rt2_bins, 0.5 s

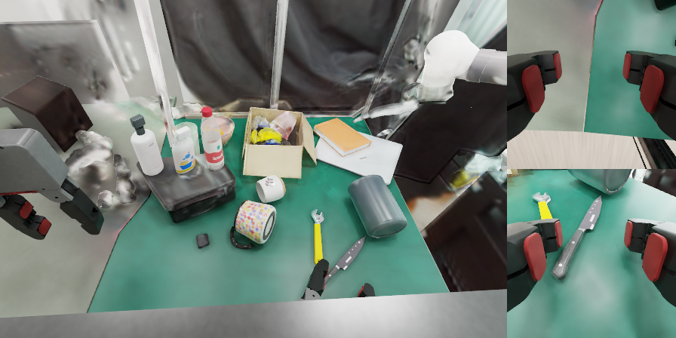R 350 -277 37, 71 -51 -49, -58 -81 0, 106. L 452 437 219, -1 0 -100, 1 -100 0, 106. Base. Head -3 48. Camera 135 -5 764, 67 -4 -74, -5 -100 0

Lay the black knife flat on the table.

0 128 128 125 128 128 127 0 128 128 128 128 128 128 0 128 128 128 128 128
